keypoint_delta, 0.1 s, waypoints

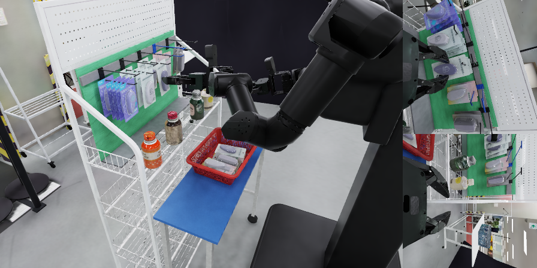R 179 530 1239, -86 30 41, 42 0 91, 56. L -138 386 1004, -92 10 38, 40 25 88, 38. Camera 618, 0 54 84, 100 0 0

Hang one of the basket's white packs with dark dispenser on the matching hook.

R500500501502499502497500494 L483500504495497490506504516
